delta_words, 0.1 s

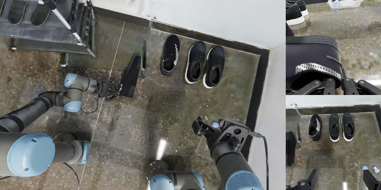R 257 644 -40, 13 88 46, 96 1 -30, 87. L -139 1023 106, 78 59 -19, -30 8 -95, 13. Camera 1079, 0 100 10, 100 0 0

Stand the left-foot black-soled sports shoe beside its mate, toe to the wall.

R right 0 open 1 L right 5 up 14 away 5 tipaway 1 tipleft 3 close 13
